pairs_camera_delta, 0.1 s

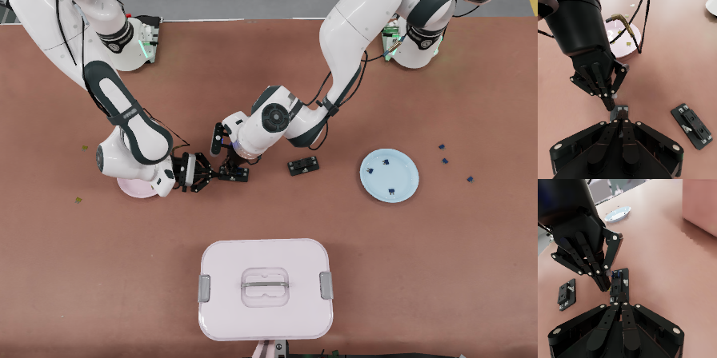R -167 -13 1076, 73 10 68, -10 99 -4, 1. L -135 -48 1064, -44 26 86, 11 -94 34, 3. Camera 1034, -2 -35 -94

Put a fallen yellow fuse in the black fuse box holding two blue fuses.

R: position x=+2 y=+4 z=+9 rotation rx=-0.1 ry=+0.1 rz=-0.1 grip=-1 | L: position x=+0 y=+2 z=+4 rotation rx=+0.0 ry=-0.2 rz=+0.0 grip=-3
